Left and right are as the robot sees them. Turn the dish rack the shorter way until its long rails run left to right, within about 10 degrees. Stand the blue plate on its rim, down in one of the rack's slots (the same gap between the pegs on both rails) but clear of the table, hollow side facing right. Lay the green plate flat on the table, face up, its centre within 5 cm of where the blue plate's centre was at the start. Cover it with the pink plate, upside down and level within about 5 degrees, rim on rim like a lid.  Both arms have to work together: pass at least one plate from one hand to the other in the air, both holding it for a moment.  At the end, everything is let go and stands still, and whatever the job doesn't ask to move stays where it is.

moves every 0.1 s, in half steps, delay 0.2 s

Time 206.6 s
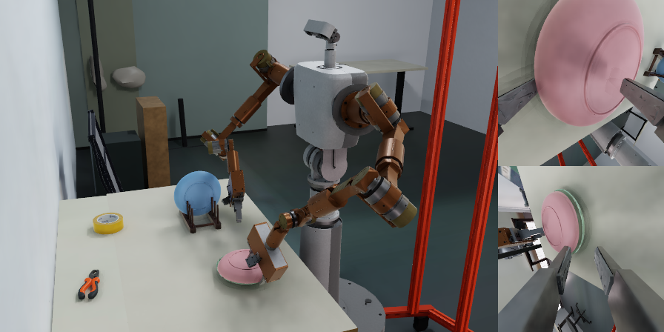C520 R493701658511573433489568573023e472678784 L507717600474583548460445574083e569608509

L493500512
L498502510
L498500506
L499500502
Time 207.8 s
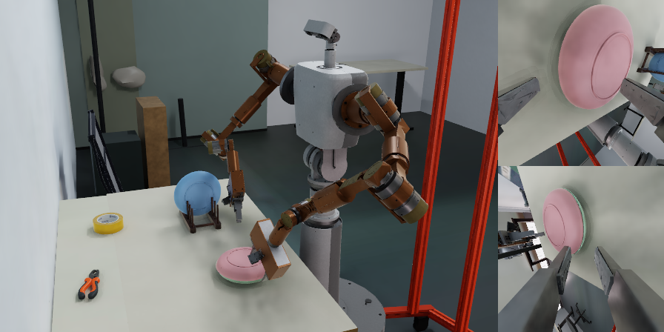C520 R493701658511573433489568573023e472678784 L508711597473581552463441572083e575604507

L505456451517496506500e586498491
L514472467514496503500e566502494
L511490487507496498500
L504498499
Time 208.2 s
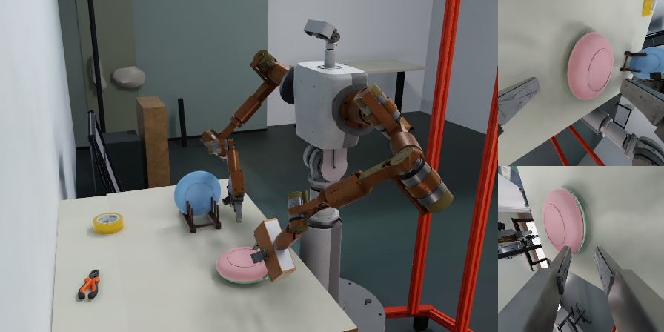C520 R493701658511573433489568573023e472678784 L510701584467572561468431565083e588596505

hold
hold
hold
hold
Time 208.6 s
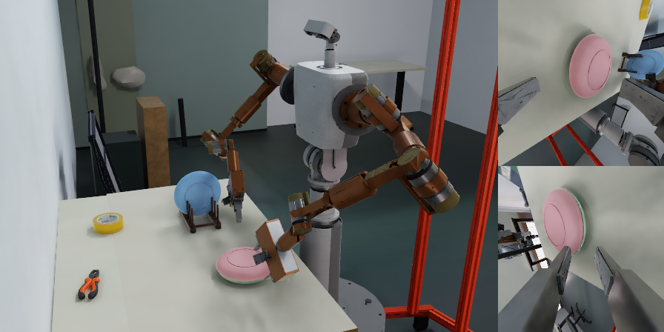C520 R493701658511573433489568573023e472678784 L511700583467571562466430563083e591595504

hold
hold
hold
hold
